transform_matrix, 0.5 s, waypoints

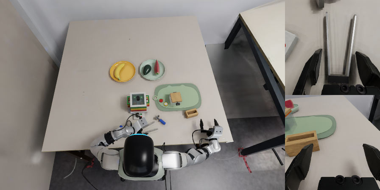R 269 -420 55, 100 2 -7, 2 -100 -6, 82. L 222 -22 14, 28 -65 -70, -92 -39 0, 55. Camera -99 -18 1095, 47 1 -88, 1 -100 -1
right matrix: 0.070 0.019 0.997 0.269 -0.062 -0.998 0.023 -0.420 0.996 -0.063 -0.069 0.055; gripper: 0.082
left matrix: 0.281 -0.919 0.278 0.222 -0.645 -0.395 -0.654 -0.022 0.711 0.005 -0.704 0.014; gripper: 0.055

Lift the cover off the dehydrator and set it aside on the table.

right matrix: 0.070 0.019 0.997 0.269 -0.061 -0.998 0.023 -0.420 0.996 -0.063 -0.068 0.055
left matrix: 0.291 -0.908 0.302 0.231 -0.623 -0.420 -0.660 -0.012 0.726 0.004 -0.687 0.056; gripper: 0.042
